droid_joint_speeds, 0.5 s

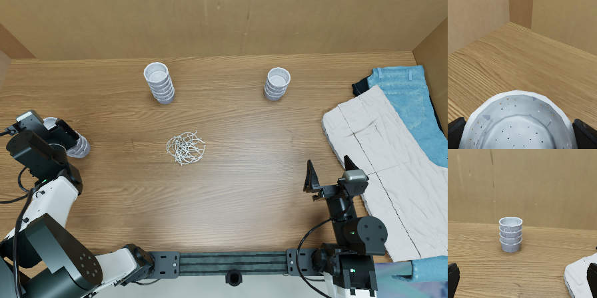R joints -3 0 0 0 -9 -1, 243 -239 213, 100 9 -2, 9 -99 3, 91. L joints 36 89 41 25 0 0, 363 511 172, 75 53 -39, 58 -81 1, 77. Camera 75 32 801, 33 -2 -94, -2 -100 1

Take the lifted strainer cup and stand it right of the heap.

[0.79, 0.64, 0.22, 0.14, 0.64, 0.03, 0.11, -0.02, -0.24, -0.02, -0.01, -0.01, 0.00, 0.35]
